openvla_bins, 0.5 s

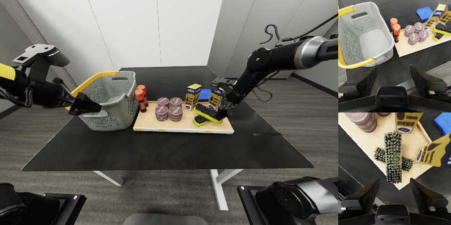R 239 -3 450, -13 64 76, 66 -51 55, 80. L -252 -27 300, 23 19 95, 93 25 -27, 83. Camera 439, -1 -73 -68

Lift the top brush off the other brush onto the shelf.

128 127 129 129 128 128 190 129 127 128 128 128 128 201
